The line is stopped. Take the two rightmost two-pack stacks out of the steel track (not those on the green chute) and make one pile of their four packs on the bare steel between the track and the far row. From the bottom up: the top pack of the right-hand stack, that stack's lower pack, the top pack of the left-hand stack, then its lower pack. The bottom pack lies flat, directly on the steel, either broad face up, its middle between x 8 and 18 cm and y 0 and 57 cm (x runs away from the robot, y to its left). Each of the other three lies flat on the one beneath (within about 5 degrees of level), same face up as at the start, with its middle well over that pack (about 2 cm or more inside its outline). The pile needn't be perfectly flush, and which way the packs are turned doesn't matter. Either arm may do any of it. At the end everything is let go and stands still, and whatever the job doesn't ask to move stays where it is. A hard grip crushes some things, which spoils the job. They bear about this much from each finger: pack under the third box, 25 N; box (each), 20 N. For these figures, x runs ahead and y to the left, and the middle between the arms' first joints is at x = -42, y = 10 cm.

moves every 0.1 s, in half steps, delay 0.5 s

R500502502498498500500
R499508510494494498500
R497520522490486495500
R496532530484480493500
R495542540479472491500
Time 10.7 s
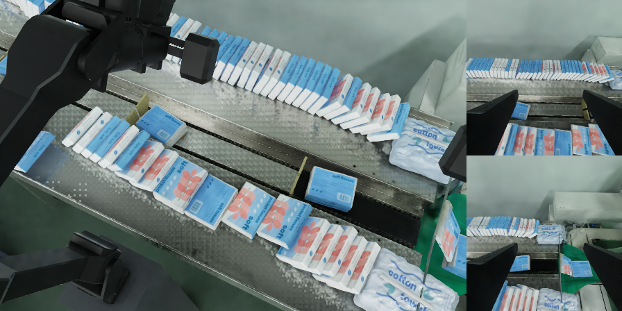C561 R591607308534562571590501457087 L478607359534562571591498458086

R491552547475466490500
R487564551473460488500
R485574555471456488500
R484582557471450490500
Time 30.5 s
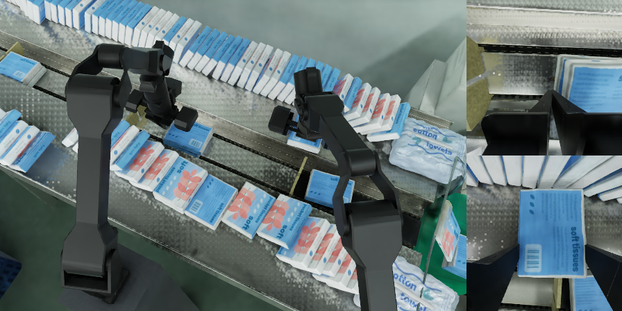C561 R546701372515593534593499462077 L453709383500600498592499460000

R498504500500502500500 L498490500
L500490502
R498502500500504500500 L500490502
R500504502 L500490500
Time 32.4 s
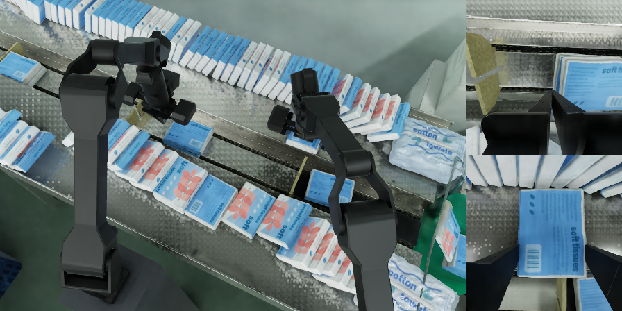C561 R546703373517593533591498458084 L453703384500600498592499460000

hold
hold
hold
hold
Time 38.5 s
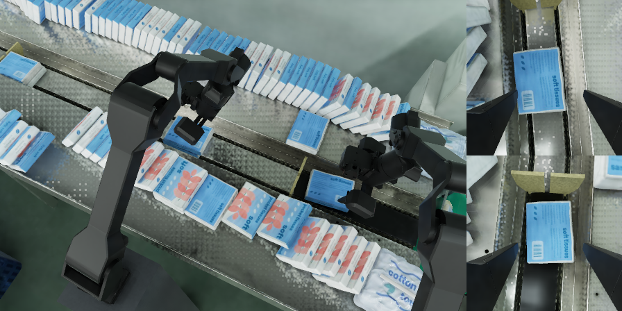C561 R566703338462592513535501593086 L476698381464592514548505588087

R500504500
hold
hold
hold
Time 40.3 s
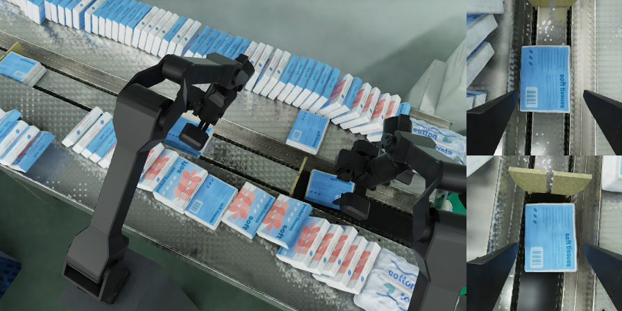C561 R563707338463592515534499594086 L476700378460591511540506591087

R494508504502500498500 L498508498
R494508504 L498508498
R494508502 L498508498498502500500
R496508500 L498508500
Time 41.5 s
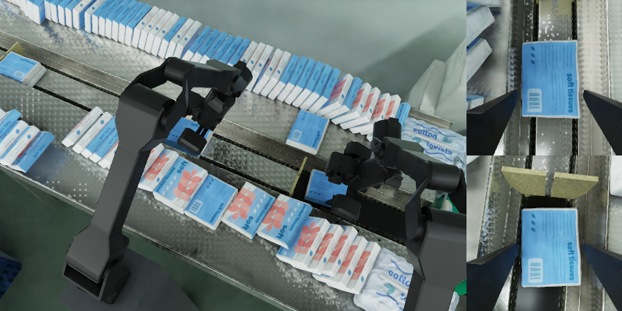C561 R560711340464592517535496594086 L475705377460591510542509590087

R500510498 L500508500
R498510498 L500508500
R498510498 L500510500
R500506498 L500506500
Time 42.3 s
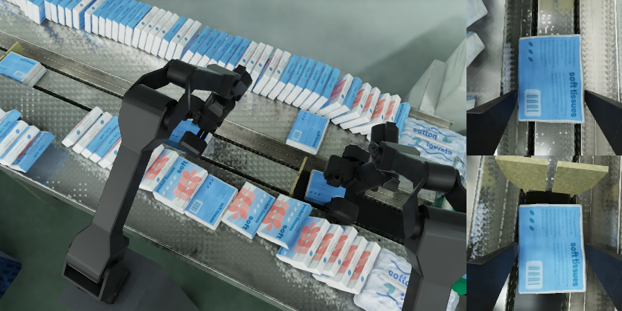C561 R560714339464592517535496594086 L475708377460591509542509590087

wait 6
R500500500500502500495 L500498500500500500495
R500500502502502500495 L500498500502500500495
R500500500500500500495 L500500500500500500495
R500500498500500500495 L500502500500500500495
R500500500500500500495 L498500500500500500495
hold
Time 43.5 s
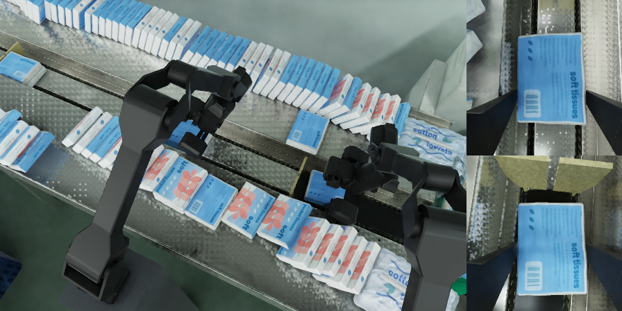C561 R560715339464592517535496594084 L475708377460591509542509590083

hold
hold
hold
hold
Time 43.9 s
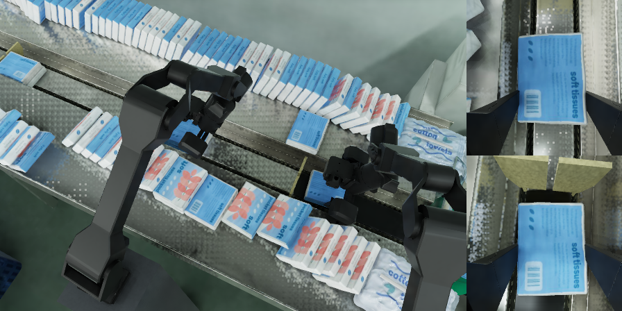C561 R560715339464592518536496593078 L475708377460591510542509590078

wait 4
R500470500 L500474500
R500440500 L500446500
R500408504 L512414497
R500392504502502500500 L519400491
R493406518502518502500 L531404486
R488430531502532502500 L535416484
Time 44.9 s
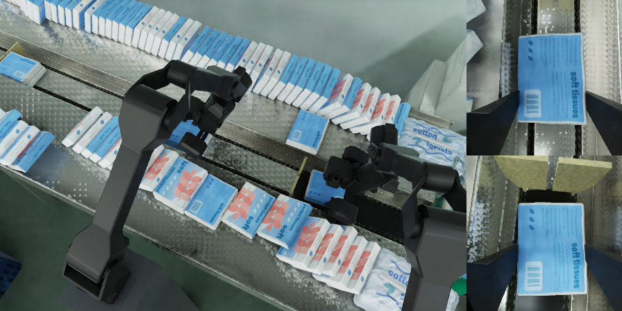C561 R560713339464592518536496593078 L475707377460591510542508591078

R488464535502536502500 L521452489
R490484533502532500500 L508484496
R494494526502526500500
R494496524502526502500
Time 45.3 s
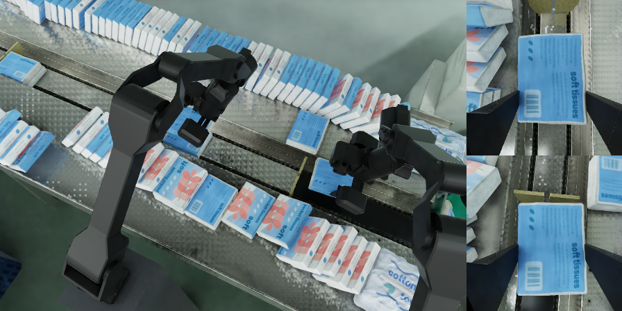C561 R559693342465591521542496591078 L479687375460591510542509590078

R490498527502528502500
R492500525502526500500
R492500527502526500500
R492500527502528502500
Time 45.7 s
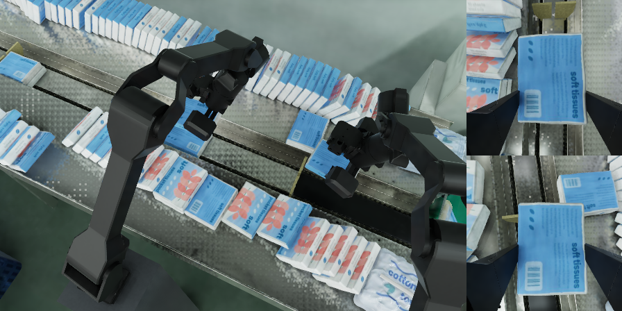C561 R557690348471591528561495579078 L481683374460591510541508591078

R494498524502526502500
R492498525502526502500
R490498527502528502500
R493500522502526500500
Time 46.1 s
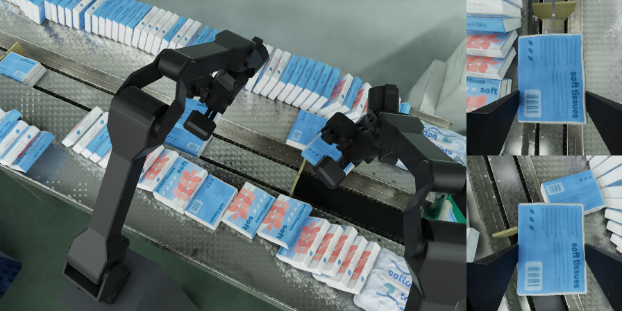C561 R556690352476591533572494569078 L481683374460591510541508591078

R494500524502526502500
R492498527502530502500
R493498522502526502500
R489496523502526502500
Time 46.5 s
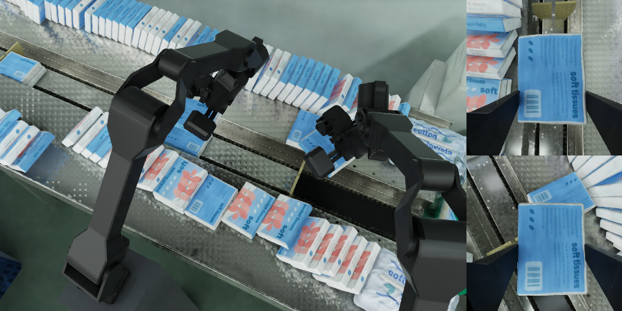C561 R554690357482591538584494553078 L481683374460591510541508591078

R492498527502530500500
R493498522502526500500
R493500520502526500500
R494500524502530502500
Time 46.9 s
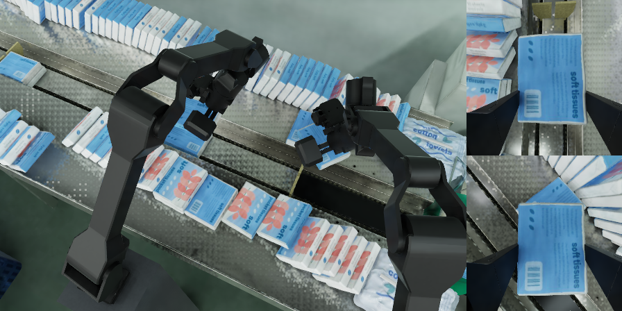C561 R553690362490590542593494536078 L481683374460591510541508591078

R495498520502524502500
R495500520502524502500
R495502520502526502500
R493500520502526502500
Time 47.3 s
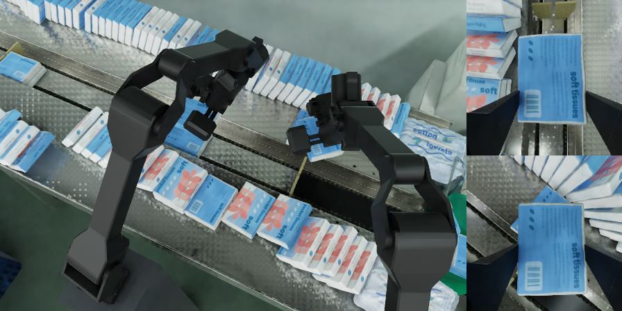C561 R551691367499590544598493516078 L481683374460591510541508591078

R493500518502522500500
R495504516502522500500
R497504514502522500500
R495504512502518502500
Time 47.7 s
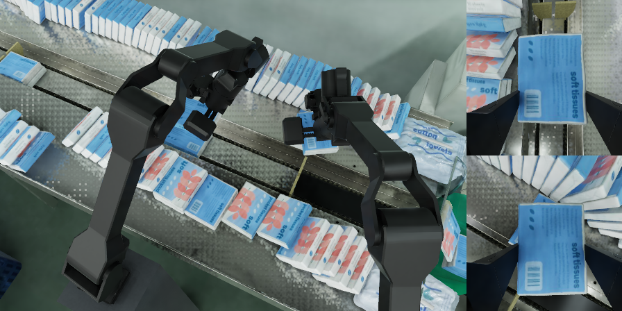C561 R550691370506589545600493500078 L481683374460591510541508591078

R497504510500516502500
R499506510500516502500
R499506508500514500500
R499504508502512500500
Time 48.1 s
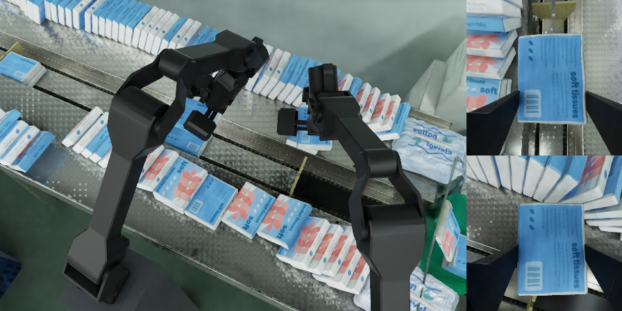C561 R549692374514589544598493483078 L481683374460591510541508591078

R499506508502512500500
R499506508502510500500
R498504506500508500500
R498502504500506500500
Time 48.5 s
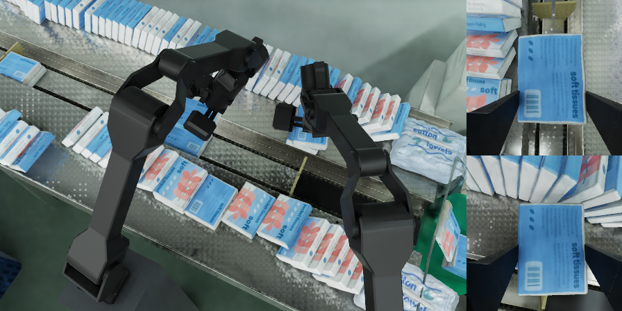C561 R549694375517589543596493475078 L481683374460591510541508591078

R498504504500506500500
R500506504502506500500
R500508504502506502500
R500510502
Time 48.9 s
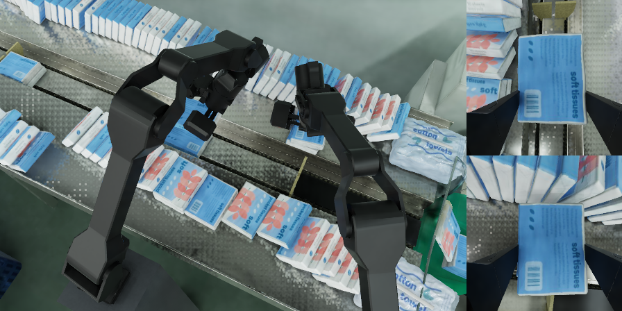C561 R548695376521588542595493468078 L481683374460591510541508591078

R500508502500504500500
R498508502500504500500
R498502502
hold
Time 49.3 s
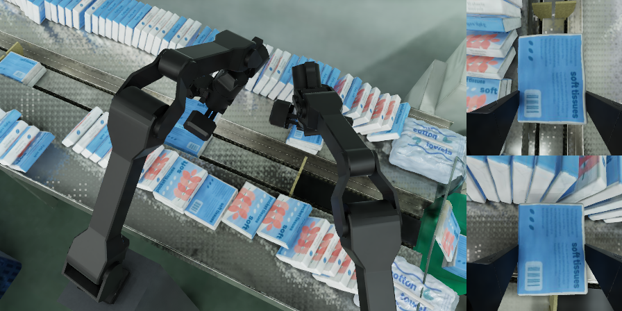C561 R548696377522588542593493464078 L481683374460591510541508591078

hold
hold
hold
hold
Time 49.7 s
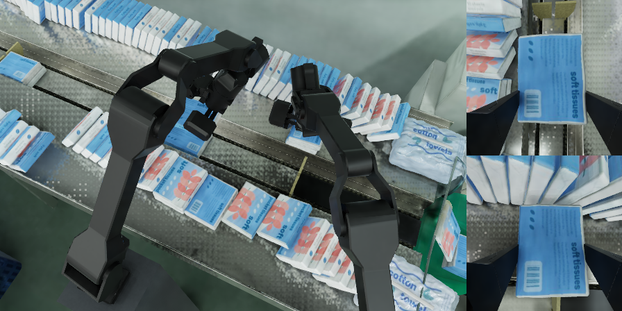C561 R548697377523588541592493462078 L481683374460591510541508591078

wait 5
R500500500502500502509
R498500500502500506509
R498502500502500508505
R500498502502500508500
R500498502
hold
hold
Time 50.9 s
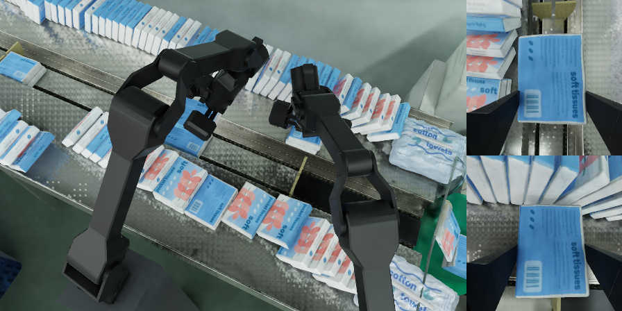C561 R548698377522588542592494462088 L481683374460591510541508591078

hold
hold
hold
hold
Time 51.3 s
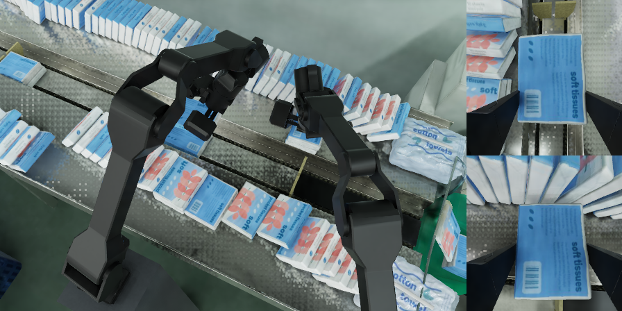C561 R548698377519589542592498462086 L481683374460591510541508591078

R502468498
R504436498
R523410477
R541408453
R556416434
R560418432
R560418432
R558418432
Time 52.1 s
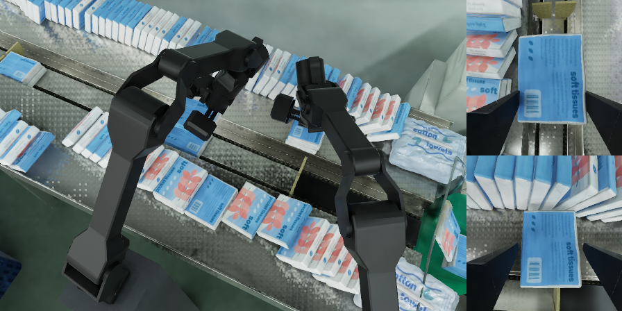C561 R550685374519588543592499462086 L481683374460591510541508591078

R558418430
R558418430
R558420430
R558420430
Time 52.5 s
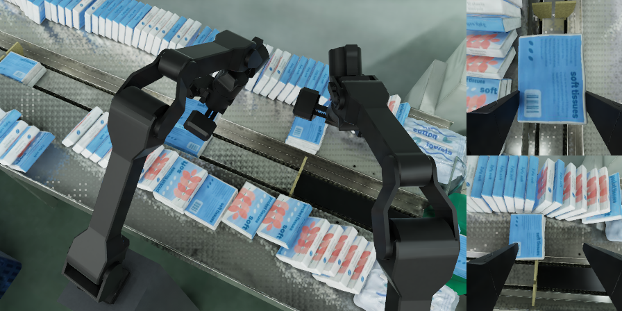C561 R561670364519588543592499462086 L481683374460591510541508591078

R552426437
R549434443
R528462466
R509486489
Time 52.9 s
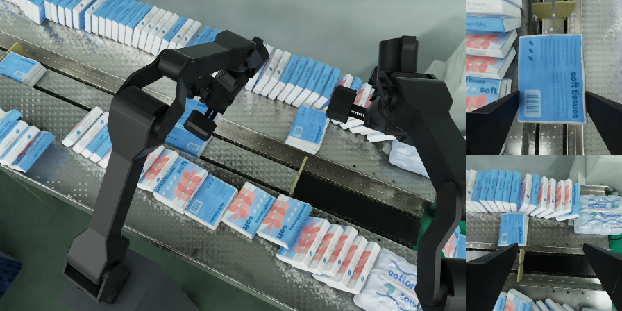C561 R574650349519588543592499461086 L481683374460591510541508591078

hold
hold
hold
hold
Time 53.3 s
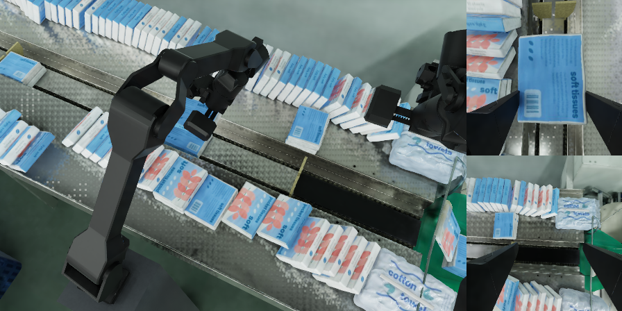C561 R582639340518588543592500462086 L481683374460591510541508591078

L502498502500502500500
L514502501498510500500
L530504506498522498500
L549506507496534496500
L563506508496544494500
L573506507496552494500
L582508505496560494500
